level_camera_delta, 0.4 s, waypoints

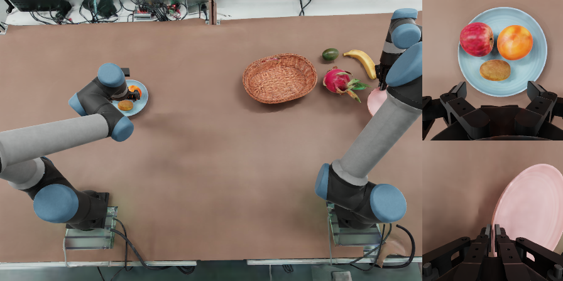R 722 962 618, 10 85 -52, 17 -53 -83, 5. L -405 932 549, -24 94 23, 97 21 14, 85. Camera 1053, -3 93 36, 100 3 0

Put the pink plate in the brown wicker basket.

R503460500500500500495 L500500500500500500499
